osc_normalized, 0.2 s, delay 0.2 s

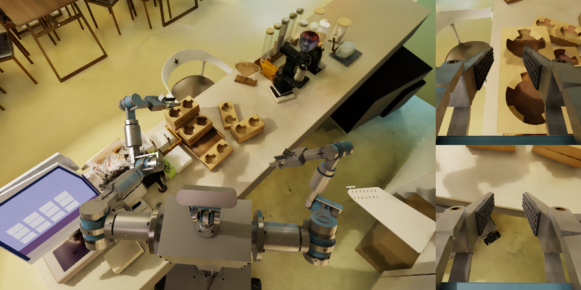R 418 -299 229, 27 42 -87, 83 -55 -1, 38. L 774 257 202, 59 -52 -62, -69 -73 -4, 39. Camera -162 -34 1406, 48 2 -87, 7 -100 2

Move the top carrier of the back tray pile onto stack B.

[0.000, 0.000, 0.000, 0.000, 0.000, 0.000, 0.14, -0.046, 0.076, -0.009, -0.015, 0.003, 0.003, 0.14]
